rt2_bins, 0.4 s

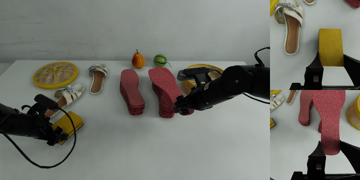R 358 -148 121, 42 24 -87, 34 -94 -9, 58. L 317 275 42, 40 -27 -88, -53 -85 2, 61. Camera 9 24 512, 74 -2 -67, -1 -100 1

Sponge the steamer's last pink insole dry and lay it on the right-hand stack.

0 171 143 120 128 145 74 115 128 127 122 127 126 127 130
